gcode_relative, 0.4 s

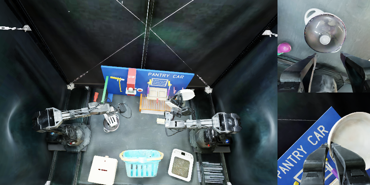R 222 -231 344, 91 -38 17, -19 -73 -66, 3. L 95 220 148, 0 1 -100, -89 -45 0, 43. Camera -231 66 1244, 45 -4 -89, 1 -100 5

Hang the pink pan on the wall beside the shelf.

T1 G91 G1 X13.9 Y3.3 Z2.9 A3.4 B0.3 C-3.2 S0.0
T2 G91 G1 X0.0 Y0.0 Z0.0 A0.0 B0.0 C0.0 S44.0
